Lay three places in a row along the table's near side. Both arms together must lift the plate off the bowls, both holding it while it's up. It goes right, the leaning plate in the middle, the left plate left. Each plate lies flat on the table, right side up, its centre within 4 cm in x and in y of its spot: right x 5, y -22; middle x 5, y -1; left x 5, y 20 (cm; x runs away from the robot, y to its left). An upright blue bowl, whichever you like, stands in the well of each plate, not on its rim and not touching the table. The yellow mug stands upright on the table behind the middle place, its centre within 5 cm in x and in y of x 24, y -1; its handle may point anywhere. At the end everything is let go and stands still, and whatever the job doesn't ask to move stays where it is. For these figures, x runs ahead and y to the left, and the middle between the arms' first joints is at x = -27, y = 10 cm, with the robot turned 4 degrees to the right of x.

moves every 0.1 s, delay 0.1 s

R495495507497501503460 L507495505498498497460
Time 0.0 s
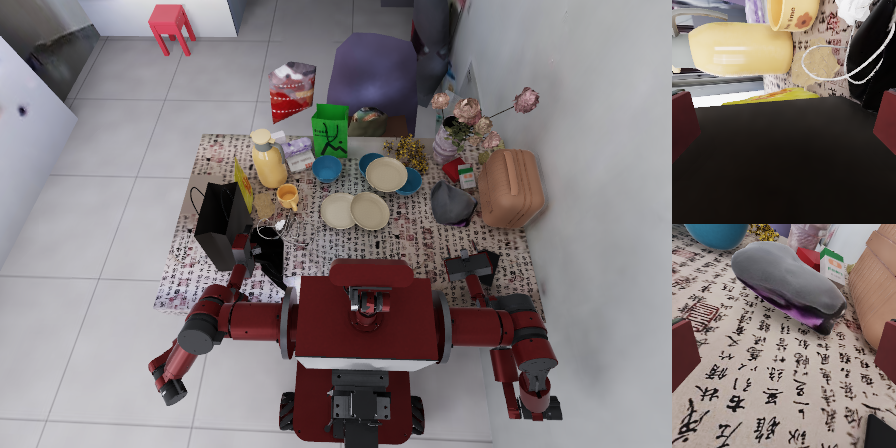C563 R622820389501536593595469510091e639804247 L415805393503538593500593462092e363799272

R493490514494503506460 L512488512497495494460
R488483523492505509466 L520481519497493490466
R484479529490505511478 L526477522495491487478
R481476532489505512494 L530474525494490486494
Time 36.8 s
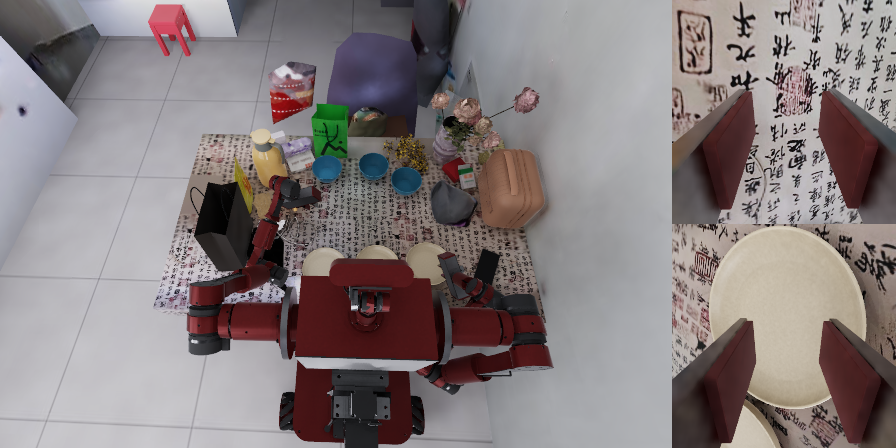C563 R602821363497586550534548419033e574806272 L472827451533590527593465505033e430790360

L494494573513492508500e509471527
L492490567514494509500e509472524
L492488560513496509500e508472522
L493487552512498508500e507474519
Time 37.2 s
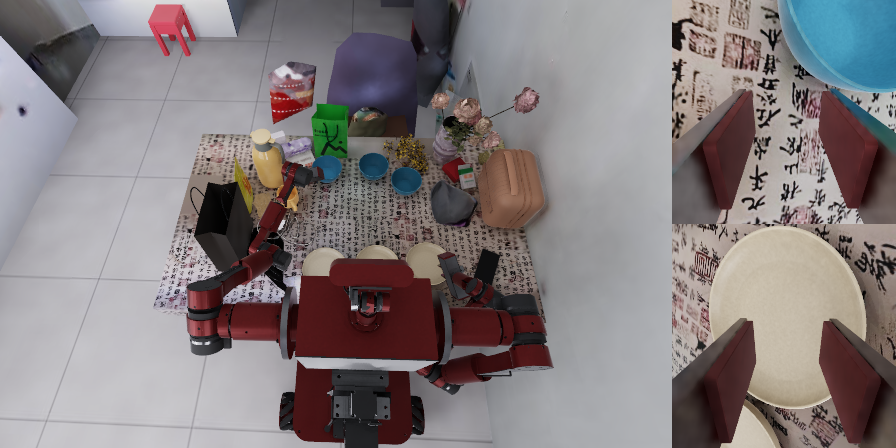C563 R602821363497586550534548419033e574806272 L470824479519586547597475506033e434779370

L494487543511499507500e506477515
L495488533509500506500e505481512
L497490524506500505500e504485509
L498493514503500503500e502490506
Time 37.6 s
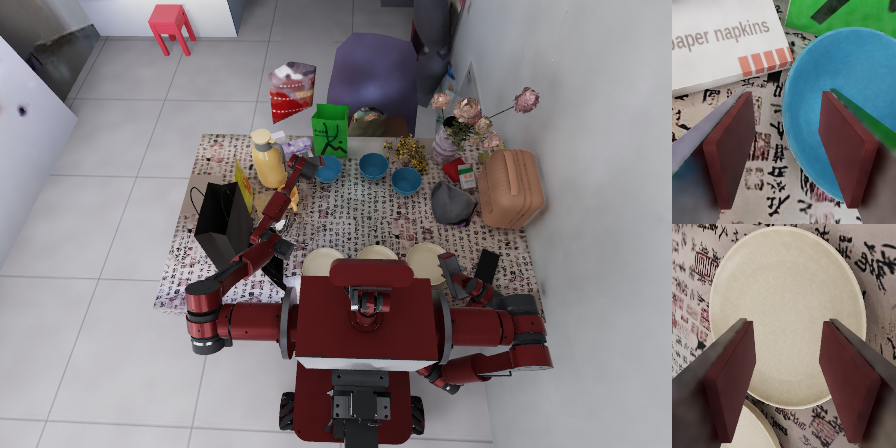C563 R602821363497586550534548419033e574806272 L468820491512581557598482505033e435772374

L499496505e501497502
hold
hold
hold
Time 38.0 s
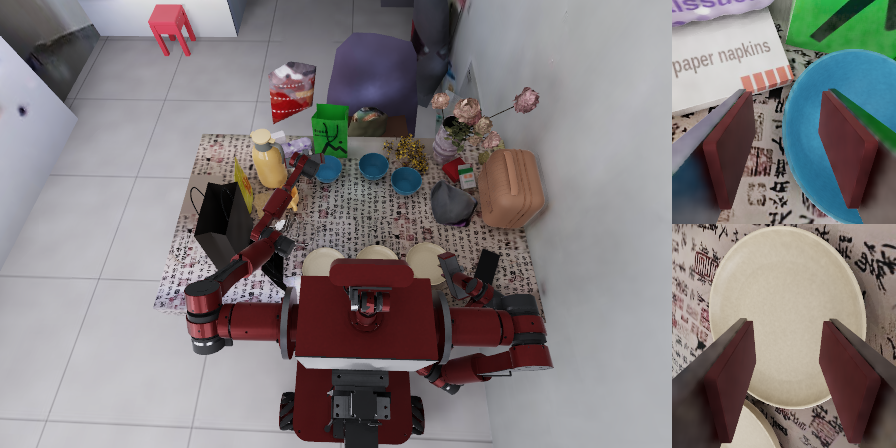C563 R602821363497586550534548419033e574806272 L468819493511581558598483504033e436770375

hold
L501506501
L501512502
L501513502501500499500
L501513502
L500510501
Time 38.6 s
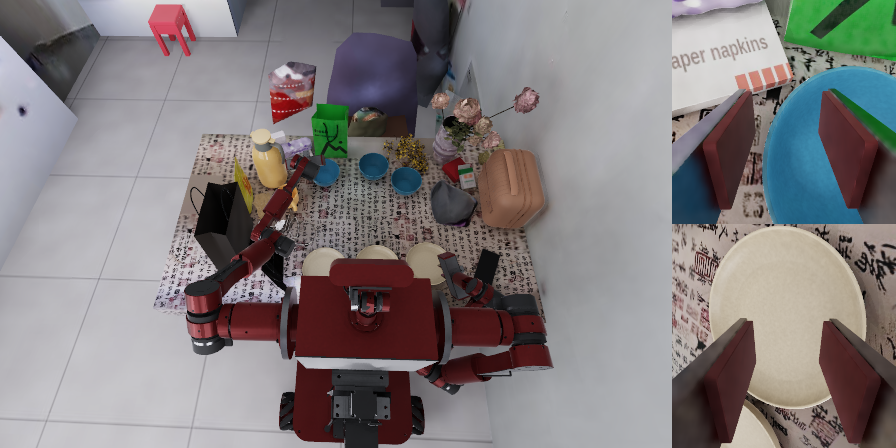C563 R602821363497586550534548419033e574806272 L469824493512580558598482504033e436770375

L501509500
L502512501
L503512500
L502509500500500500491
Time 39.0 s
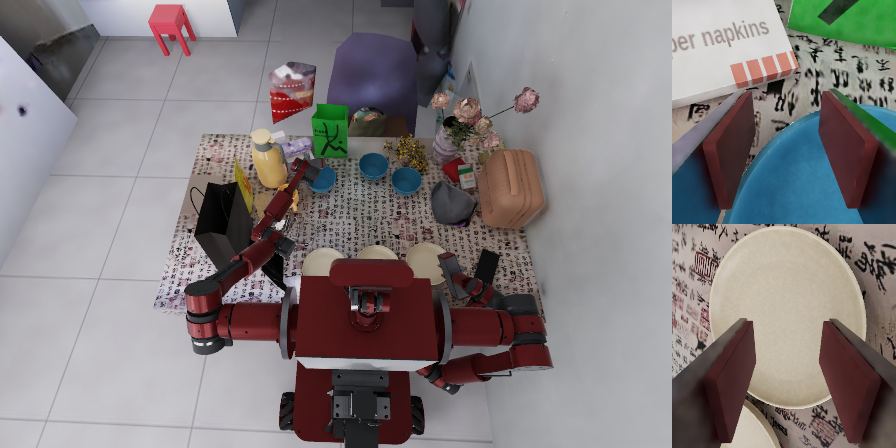C563 R602821363497586550534548419033e574806272 L469829494512580559598482504030e437770375

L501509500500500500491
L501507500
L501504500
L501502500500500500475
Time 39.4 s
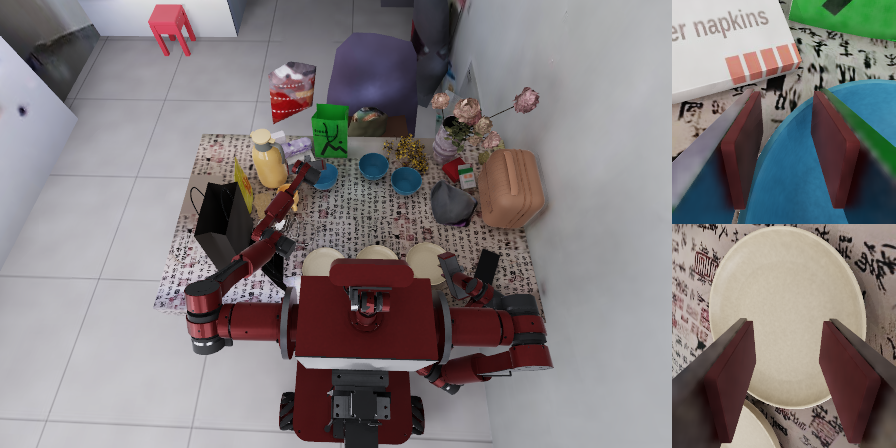C563 R602821363497586550534548419033e574806272 L469831494512580559598482504016e437770375

L501501500500500500475
L500500500500500500494
L499500500500500500495
hold
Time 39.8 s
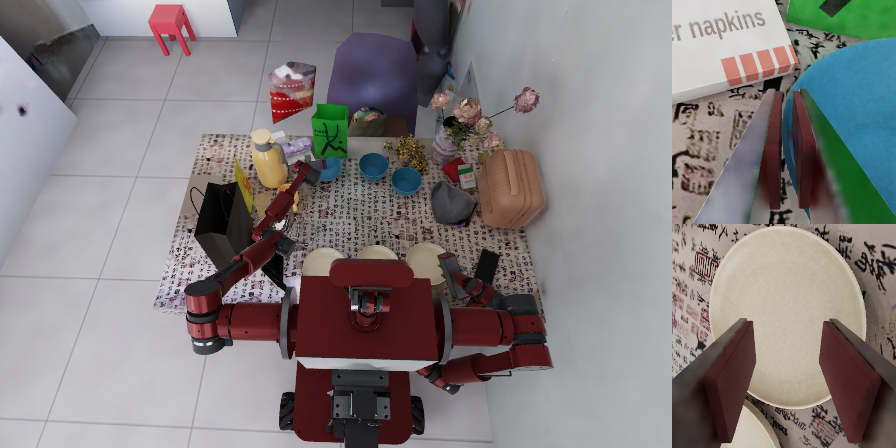C563 R602821363497586550534548419033e574806272 L470831494512580559598482504005e437770375

hold
L500497500
L500493500
L500484499
L501477498
